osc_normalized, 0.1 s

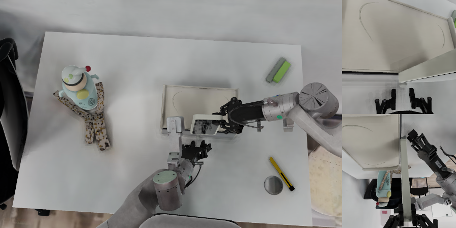R 379 -72 218, -2 77 -64, -100 -2 0, 13. L 347 -34 34, 63 -31 -71, 0 -92 40, 26. Camera 111 32 1081, 30 2 -95, 7 -100 0

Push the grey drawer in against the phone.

[0.000, 0.001, 0.002, 0.000, 0.000, 0.000, 1.00, 0.023, 0.001, -0.001, 0.000, 0.000, 0.000, 0.25]
